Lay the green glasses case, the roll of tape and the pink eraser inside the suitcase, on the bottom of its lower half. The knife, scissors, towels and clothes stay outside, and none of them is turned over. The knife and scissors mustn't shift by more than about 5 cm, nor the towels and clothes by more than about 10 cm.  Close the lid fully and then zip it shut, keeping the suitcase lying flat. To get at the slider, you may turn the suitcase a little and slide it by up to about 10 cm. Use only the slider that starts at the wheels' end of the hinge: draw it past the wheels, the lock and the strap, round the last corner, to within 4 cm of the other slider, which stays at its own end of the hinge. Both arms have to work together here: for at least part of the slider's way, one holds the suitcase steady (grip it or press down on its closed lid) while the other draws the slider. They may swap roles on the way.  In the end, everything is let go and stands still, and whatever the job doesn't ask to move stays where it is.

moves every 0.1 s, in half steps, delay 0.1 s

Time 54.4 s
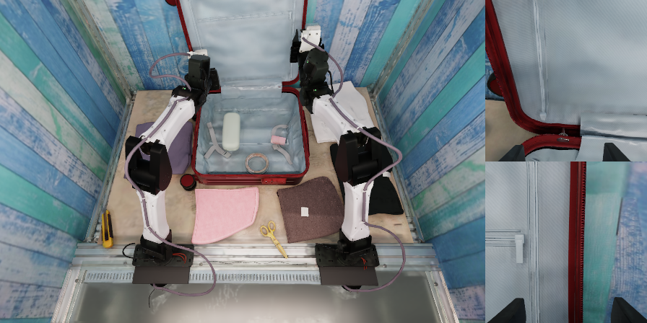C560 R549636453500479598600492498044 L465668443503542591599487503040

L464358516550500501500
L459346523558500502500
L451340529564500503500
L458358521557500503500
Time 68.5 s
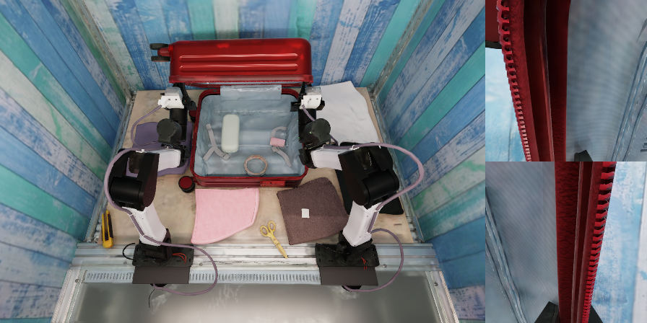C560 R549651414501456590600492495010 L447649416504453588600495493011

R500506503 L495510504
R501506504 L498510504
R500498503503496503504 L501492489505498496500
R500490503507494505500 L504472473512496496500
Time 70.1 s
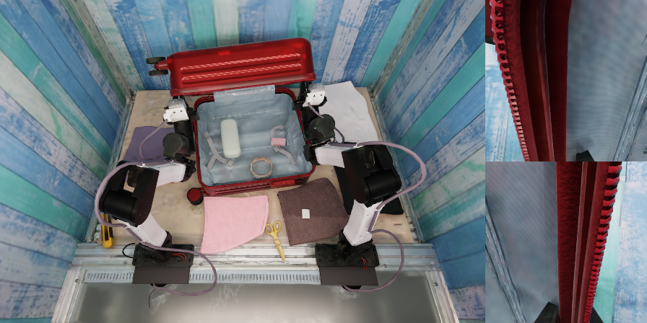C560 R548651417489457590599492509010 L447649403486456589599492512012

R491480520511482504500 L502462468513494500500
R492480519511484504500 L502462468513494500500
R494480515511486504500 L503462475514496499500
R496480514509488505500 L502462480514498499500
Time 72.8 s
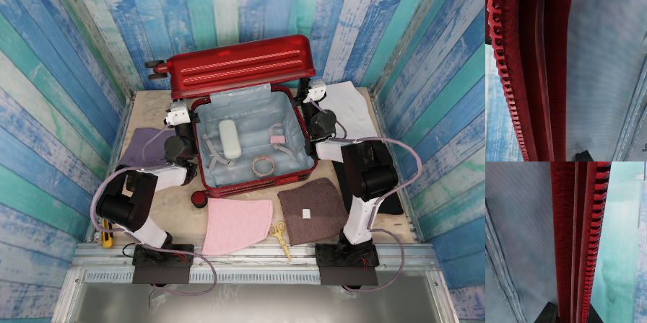C560 R547651421481456588598494518010 L447649400482457588598494517012

R499486493 L497472487513502494500
R499486493 L497474487513502494500
R501486494 L497474487513502494500
R502494496503500500509 L495490491507500497508
R503502500502500499500 L495506497499498498500
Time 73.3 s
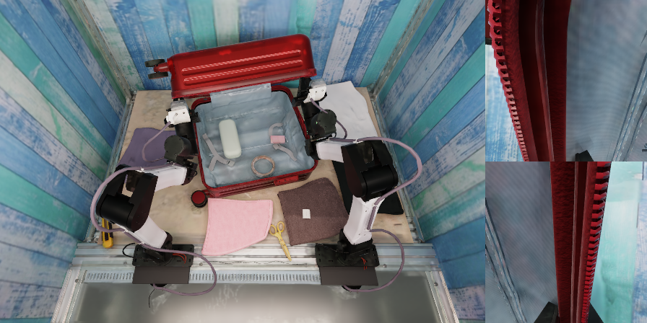C560 R547651421482456588598494518010 L447649400482457588598494517011

R500502500502500499528 L495506497499498498527
R500502500501502494527 L495506497499498498527
R495526507493504488515 L496522501494498499515
R490576526474508477500 L498578520475496504500
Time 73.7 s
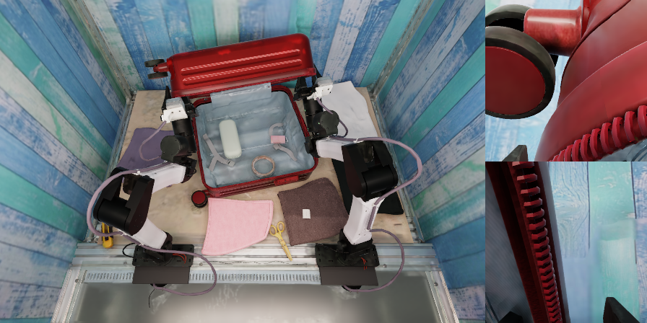C560 R548640417484442580598502521037 L447636396482445582598488514037

R486596537465508472500 L504612540461496509500
R484602541461510470500 L505610542461496509500
R484604544459510471500 L506598539463496509500
R484604544459508471500 L504574533469496507500
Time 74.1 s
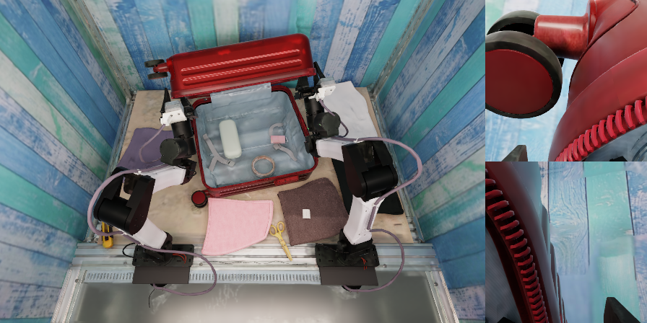C560 R549638415485438577598503521037 L446640396482447583598489515038

R491610530453508471500 L504566512470502504500
R494608518450506473500 L507564497467506504500
R497596505451504478500 L510564487464510503500
R497560503463502483500 L510536487476508502500
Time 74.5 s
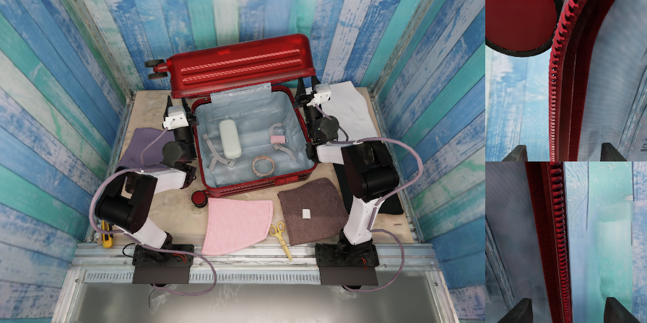C560 R549649416483450585598498519037 L446649396483455588598492515038

R498548501470502485500 L508526488478508502500
R497554505469500487500 L511534494477508503500
R495564507467500485500 L511540494475508504500
R495560507467500485500 L512534493480508503500
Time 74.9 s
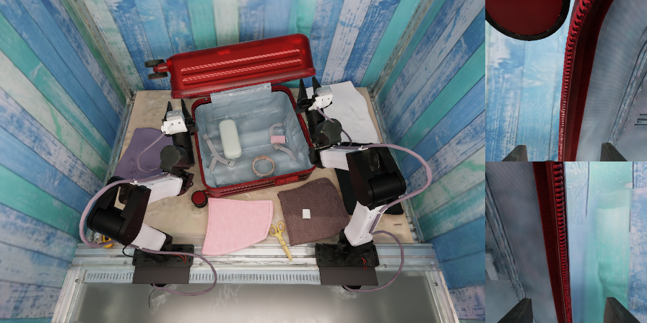C560 R549651413482455587598497518037 L446651393485460590599491513038

R497556505469500487500 L512534493480508503500
R498554504469500487500 L512532493480508503500
R498554504470500488500 L512530493480508503500
R498554507472500487500 L512526496483508504500
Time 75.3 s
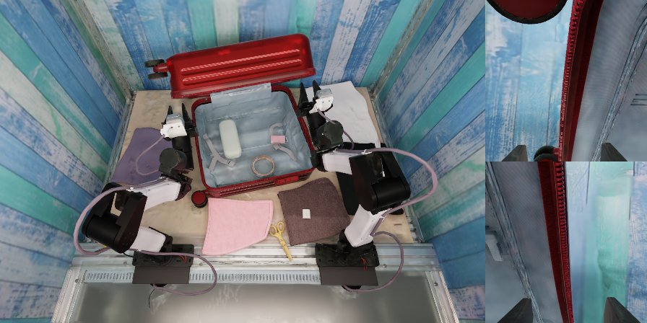C560 R550653411482459590598497519037 L446654391486464592599491511038

R496552511473500489500 L510526500484506505500
R496548514476500489500 L511524504484506505500
R496546514478500489500 L511520504487506506500
R496544514478500489500 L510516502488506504500
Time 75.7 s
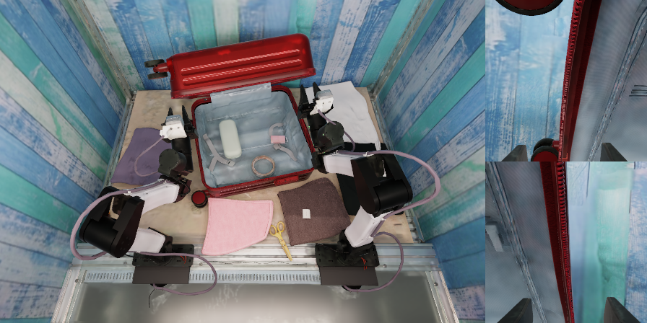C560 R550654410481462590598496519037 L447655390487466593599491510038

R496544514478500489500 L510514502488506504500
R496540514480500491500 L510514502491506505500
R496536511482500491500 L509516505491504505500
R496532511485500494500 L508518507491502505500
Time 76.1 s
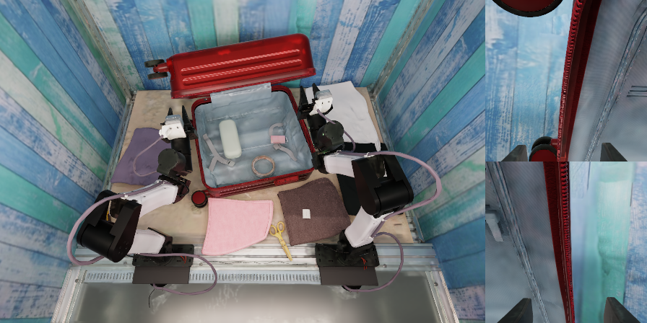C560 R550656410481465592598495518037 L447655390489468594599491509038

R498526510488500494500 L507514505493502503500
R498518507492500496500 L504508502
R498508504
L499496498
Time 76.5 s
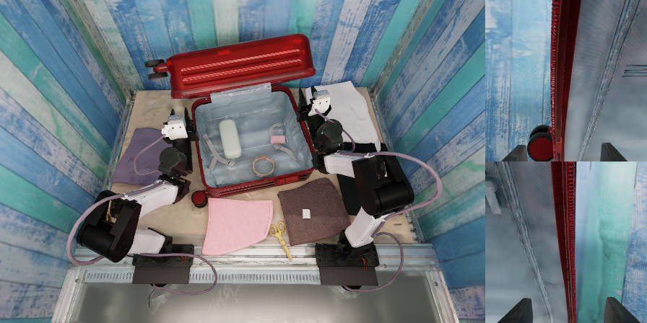C560 R550660412480471594598494518037 L448658390490472595599494508038

L499494498
R499494498 L499494498
R499494498 L499494498
R499494498 L499496498
R499494498
R499494498
R500494500
R499494498
R499494498
R500494500
R500494500
R500494500
R500494500
R529496505494492502495 L475502494488498502500
R558496512485486504495 L448508490476498502500
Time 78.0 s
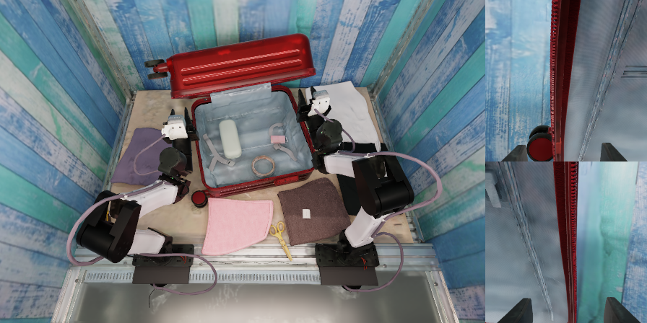C560 R550660412480472594598493519036 L448657390491472595599494508038

R564500513483484504500 L443512490471498503500
R559508516474478506494 L435534496458498505500
R549520520467470506494 L443560505446500510500
R540522521468472508500 L451560509448502509500
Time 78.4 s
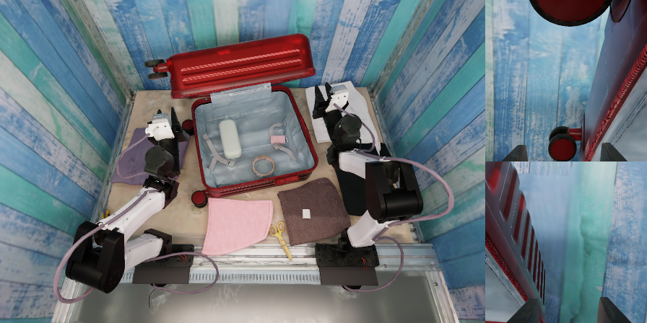C560 R563658413477476594597494523029 L438654386488478597599493511038

R519490526471468508500 L460552514453508502500
R487462531475460507500 L465556520455514495500
R475444533478460508500 L466556522458516493500
R475442530478460505492 L474550521462520487500
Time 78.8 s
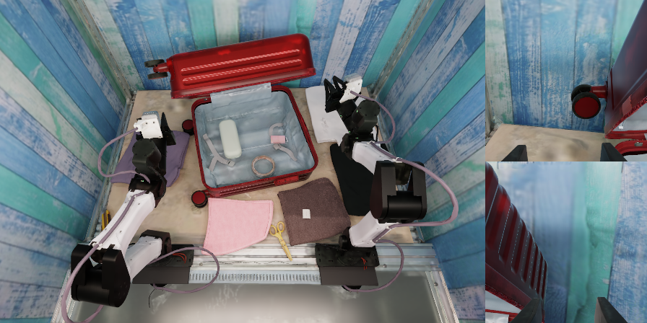C560 R568652417464483592593496536028 L429661387489499599599497511038

R478458530473462504492 L483544524467522485500
R478462533470462501495 L484544528469524481500
R482496532470470504500 L492538525476520486500
R480510536466472502488 L492536522476518486500
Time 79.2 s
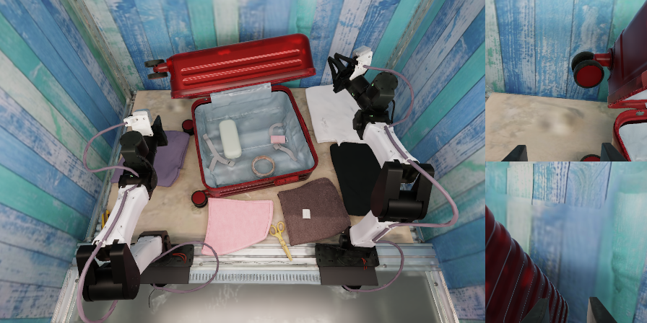C560 R566633419449482584586493551020 L424667390497514599599491505038

R477514542464470500488 L489528522477520485500
R476488547468468498495 L477528526476518483500
R482496535472476500500 L482524522480514485500
R471500531473476499493 L488528523480516485500
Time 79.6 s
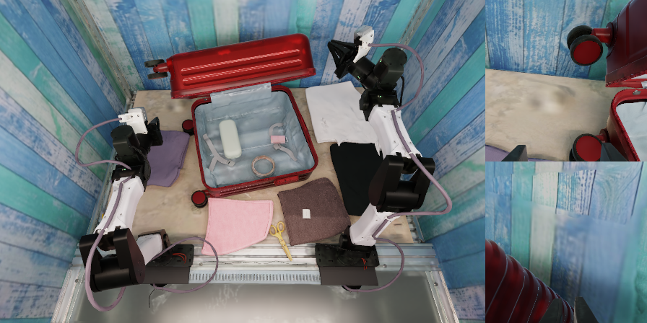C560 R562624423437487576577493563006 L421673392505525597599484499038

R461508534470474498493 L489528524479518484500
R450498543472472497500 L478530530477516480500
R458514537473478496500 L485522523482514484500
R439524526472476497500 L494520525484512480500
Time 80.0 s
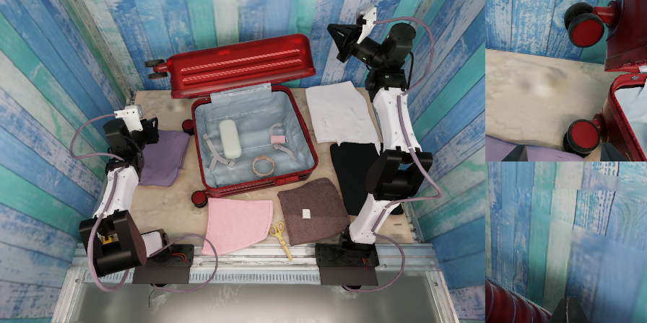C560 R559614426428490569570492571000 L419677396514533593597476494038

R424528520470476498500 L502518532484508474500
R412520522470474498500 L498518542483506470500
R429530521470480498500 L495516535486504476500
R429548529470486498500 L493516536486502473505
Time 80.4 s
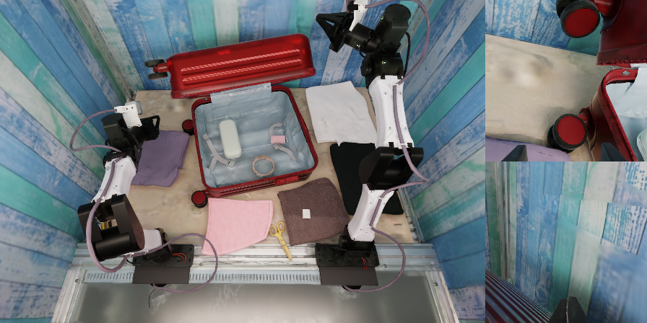C560 R549607426420492560560491579000 L420680400522537590593465491038

R426566542470490498500 L491516540485502468505
R434570545472492500500 L490514536487502474500
R453578530471498495500 L489518540486502470500
R476582512468502489500 L490518544484502467500
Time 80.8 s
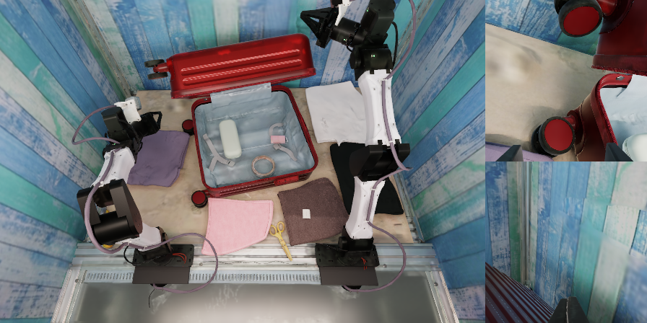C560 R538607426415495553553494584000 L420682405528539587588453492042

R494576489470506485500 L487520554481502461500
R501568463472506481500 L487524554482502458500
R501556440473510476500 L487526551481502457500
R494558425468506469500 L489526553482504455500
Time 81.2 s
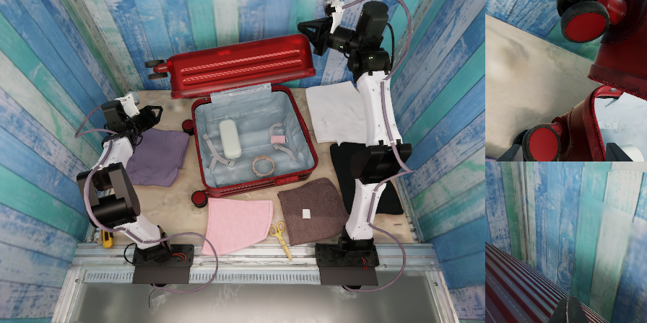C560 R539615426418505557557497582000 L420685413536540584579438495042

R487570423461506467500 L487522554482504455500
R482586420455506467500 L489522553484504454500
R472596414450506466500 L489520553484506454500
R466602410447508466500 L490520552485506456500
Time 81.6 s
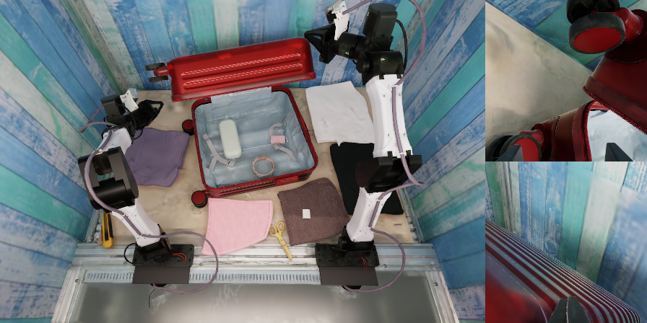C560 R543617418426520565565492576000 L420688421546538580564423500042

R462612408441510465500 L491518553485508456505
R456622404437510466500 L494518553486508457505
R455612418442500475500 L491512540492506468500
R449622415437498476500 L494514538492508468500
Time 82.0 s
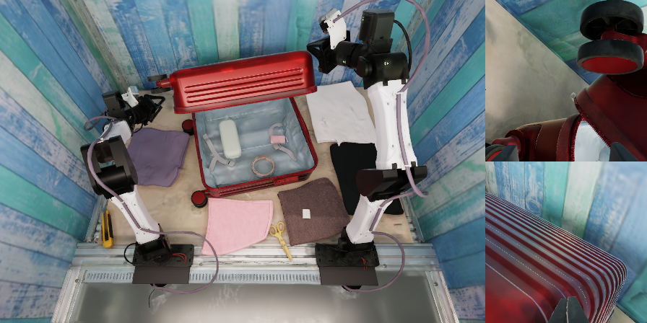C560 R544621411441537572574489566000 L421691429555534576547412505047

R446632410432500476500 L494514541491510466500
R445624419438496480500 L492510538494508474500
R444614427442488488500 L489512522497506484500
R440624425436490487500 L495516522495508481500
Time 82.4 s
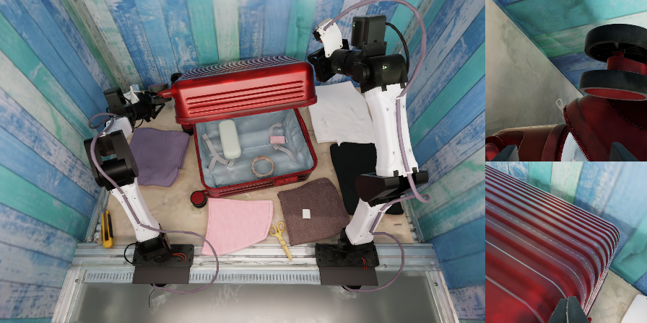C560 R545626405453549573579486560000 L422692433562529573534406508047

R440618432440488492500 L493512523497506484500
R437632422432494486500 L496522537494510477500
R438620429437490492500 L496522527493508482500
R436634421432496488500 L504524533492512478500
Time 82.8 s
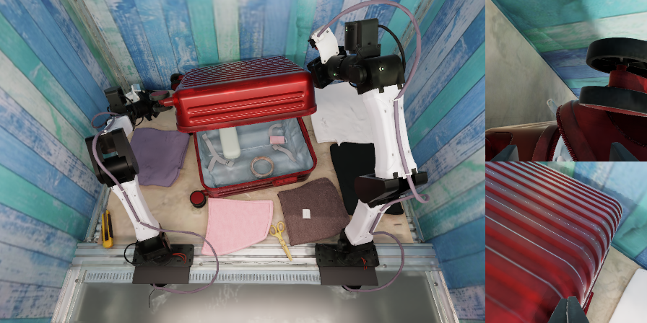C560 R545631402460558571581486557000 L422693436566525570526404510047

R436624431437492495500 L502520522495508484500
R436638423433498490500 L507522528492512478500
R438626432438494493500 L503522520495510484500
R441614440443494497500 L502520519496508488500
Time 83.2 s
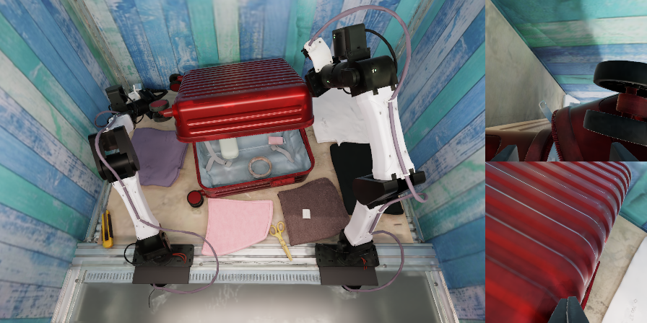C560 R543638396467569564582488556000 L423694439571521567518402512047

R457618440445502493500 L512526518493512485500
R477632446445514485500 L521528526492516481500
R485636446444516481500 L525532528491518479500
R493632444448520477500 L534540524487520477500
